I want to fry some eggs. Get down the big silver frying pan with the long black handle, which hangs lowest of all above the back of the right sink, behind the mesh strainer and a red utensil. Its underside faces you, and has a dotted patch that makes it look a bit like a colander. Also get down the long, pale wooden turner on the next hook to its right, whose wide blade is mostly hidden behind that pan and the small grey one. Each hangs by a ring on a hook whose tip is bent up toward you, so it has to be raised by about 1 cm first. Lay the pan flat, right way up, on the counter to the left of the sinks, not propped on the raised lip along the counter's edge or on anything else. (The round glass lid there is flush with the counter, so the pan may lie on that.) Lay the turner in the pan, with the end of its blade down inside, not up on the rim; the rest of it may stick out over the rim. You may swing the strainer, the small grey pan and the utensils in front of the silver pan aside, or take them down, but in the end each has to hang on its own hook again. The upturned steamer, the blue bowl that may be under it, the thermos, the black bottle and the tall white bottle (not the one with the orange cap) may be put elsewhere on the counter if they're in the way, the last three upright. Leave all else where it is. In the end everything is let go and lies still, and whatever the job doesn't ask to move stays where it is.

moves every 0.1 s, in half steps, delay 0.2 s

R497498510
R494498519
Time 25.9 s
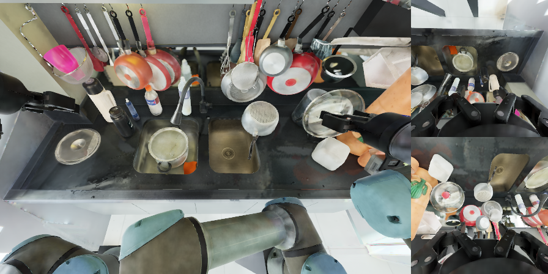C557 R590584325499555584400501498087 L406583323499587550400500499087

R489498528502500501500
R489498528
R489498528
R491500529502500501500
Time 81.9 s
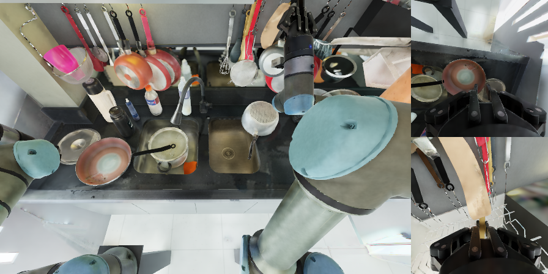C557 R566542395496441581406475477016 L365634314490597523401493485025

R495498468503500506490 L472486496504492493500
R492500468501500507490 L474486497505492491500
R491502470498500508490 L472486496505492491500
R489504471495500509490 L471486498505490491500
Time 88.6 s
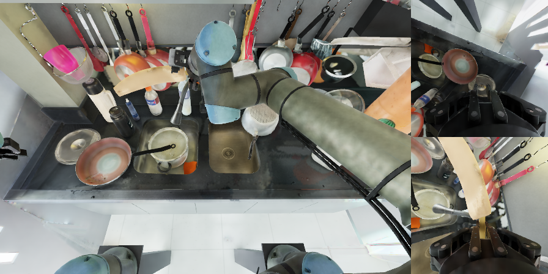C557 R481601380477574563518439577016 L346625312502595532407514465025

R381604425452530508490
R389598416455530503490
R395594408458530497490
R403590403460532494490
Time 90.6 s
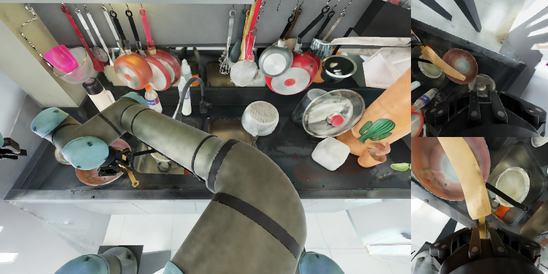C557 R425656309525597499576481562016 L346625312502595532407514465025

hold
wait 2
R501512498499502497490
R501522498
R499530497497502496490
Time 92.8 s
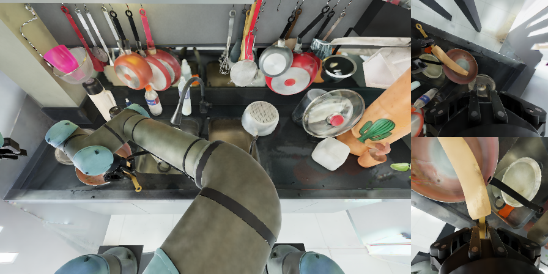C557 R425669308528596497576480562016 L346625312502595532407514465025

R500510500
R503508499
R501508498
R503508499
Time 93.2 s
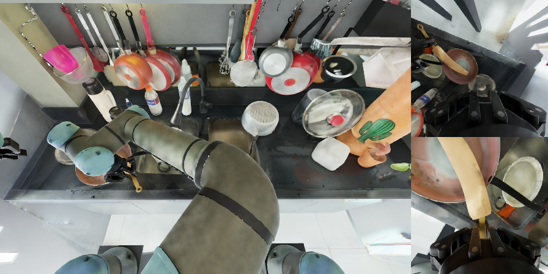C557 R425671308528596497576480562016 L346625312502595532407514465025

R500506500
R500508500
R500510500
R501510498
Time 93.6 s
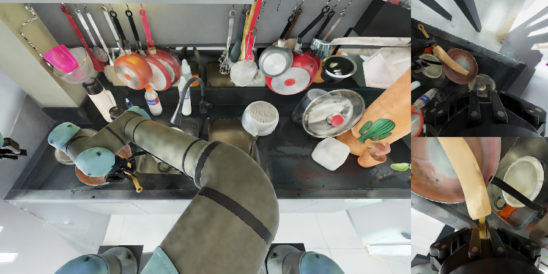C557 R425671308528596497576480562016 L346625312502595532407514465025

R503508499
R503508499
R503506499
R501506498
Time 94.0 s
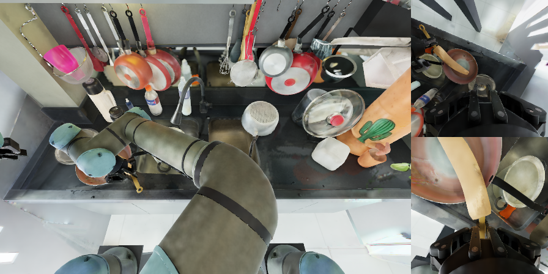C557 R425672308528596497576480562016 L346625312502595532407514465025

R503506499
R503504499
R503504499
R503504499
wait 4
R500500500498500499519
R500500500498500499519
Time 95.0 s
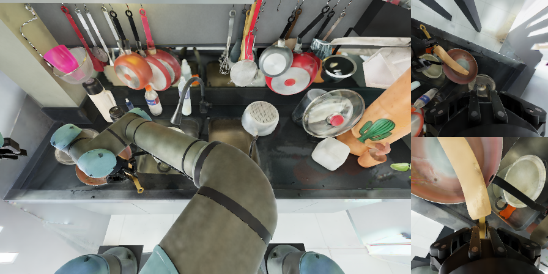C557 R425673308529596496576480562016 L346625312502595532407514465025

R498500499498500499519
R497498501502500501510
R497496501
hold
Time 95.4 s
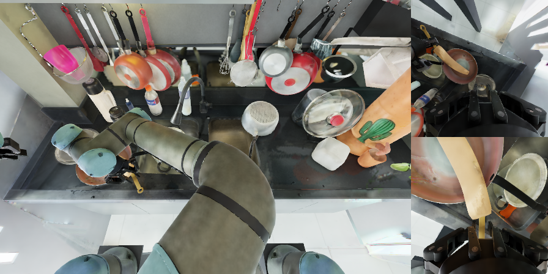C557 R425674308529596496576480562035 L346625312502595532407514465025

hold
hold
hold
hold
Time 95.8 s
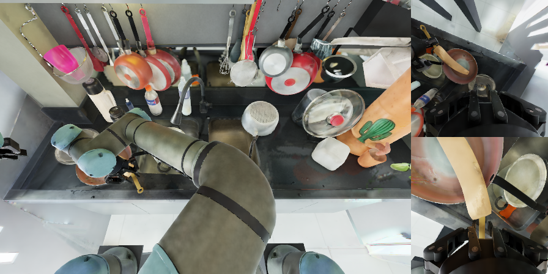C557 R425673308529596496576480562035 L346625312502595532407514465025

hold
R497490501
R495482502
R492474502
R493474501
R495472502500500500540
R497472501498500499540
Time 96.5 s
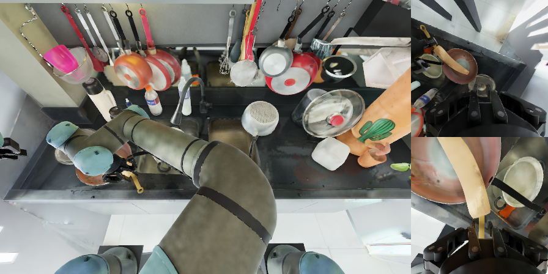C557 R424669308529596496576480562035 L346625312502595532407514465025

R501470503498500499540
R504472502500500500539
R507472504500500500527
R507472504500500500515
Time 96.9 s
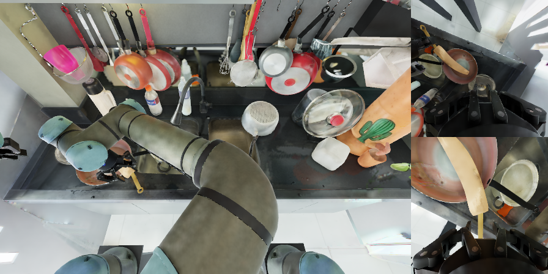C557 R424664308529596496576480562072 L346625312502595532407514465025

R507472504
R507472504
R507472504
R507472504
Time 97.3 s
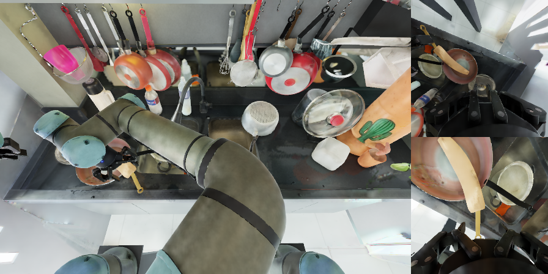C557 R425659309529596496576480562087 L346625312502595532407514465025

R507472504
R507474504
R505484503
R501494503
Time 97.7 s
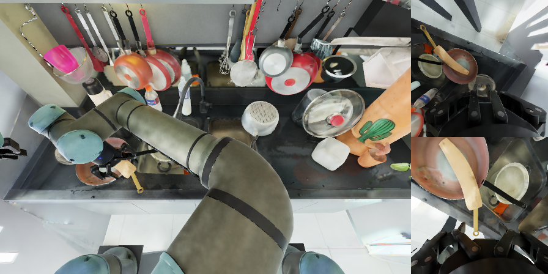C557 R426654309529596496576480562087 L346625312502595532407514465025

hold
hold
hold
hold
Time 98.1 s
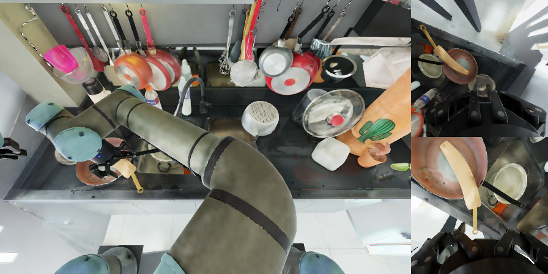C557 R426652309529596496576480562087 L346625312502595532407514465025

hold
hold
hold
hold
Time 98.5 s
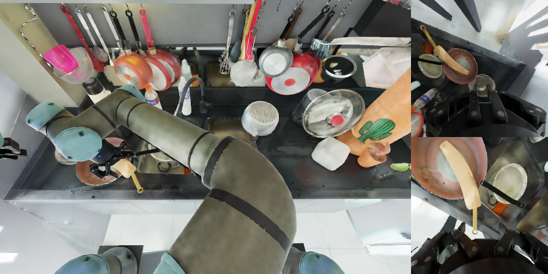C557 R426653310529596496576480562087 L346625312502595532407514465025

hold
hold
hold
hold
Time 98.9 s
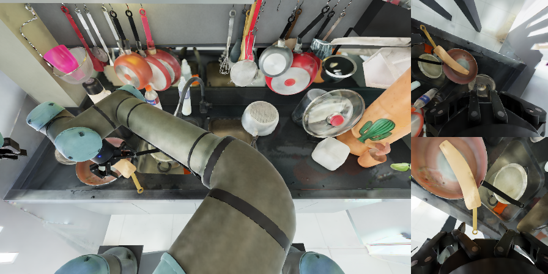C557 R426653310529596496576480562087 L346625312502595532407514465025

hold
hold
hold
hold
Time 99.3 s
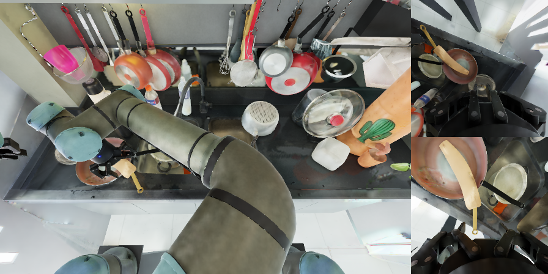C557 R426653310529596496576480562087 L346625312502595532407514465025

done
